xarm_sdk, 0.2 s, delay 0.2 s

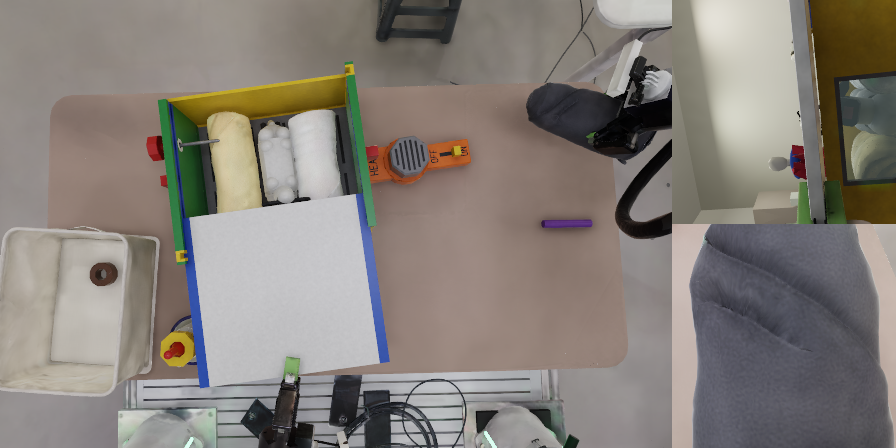R 672 -459 126, 13 32 -94, 93 -37 0, 70. L 261 74 174, 99 -16 1, 1 0 -100, 7. Camera 451 -5 845, 6 1 -100, -2 -100 -1
right.set_servo_cartesian([671.7, -459.4, 125.7, 179.9, -19.9, 68.2])
right.set_gripper_position(690)
left.set_servo_cartesian([260.9, 74.4, 174.0, -89.2, 0.4, -98.9])
left.set_gripper_position(69)

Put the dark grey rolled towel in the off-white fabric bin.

right.set_servo_cartesian([671.6, -459.2, 125.7, 179.9, -19.9, 68.2])
right.set_gripper_position(299)
left.set_servo_cartesian([323.9, 81.5, 173.0, -89.4, 0.2, -99.3])
left.set_gripper_position(0)
